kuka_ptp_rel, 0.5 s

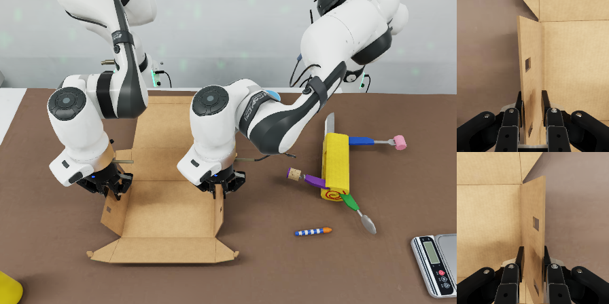R joints 13 15 -8 -111 2 127 5, 606 -337 78, 1 0 -100, 0 -100 0, 24. L joints -21 52 -40 -59 34 100 -51, 600 -60 83, 0 3 -100, -1 -100 -3, 23. Camera 1064 -33 896, -59 -1 -81, -1 100 0

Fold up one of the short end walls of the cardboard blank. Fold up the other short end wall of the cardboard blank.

R: PTP_REL {A1 1.27, A2 0.24, A3 0.27, A4 0.58, A5 -2.08, A6 -0.46, A7 2.90}
R: GRIP(9.5)
L: PTP_REL {A1 -4.10, A2 3.17, A3 1.40, A4 7.32, A5 0.85, A6 -3.71, A7 0.72}
L: GRIP(9.5)
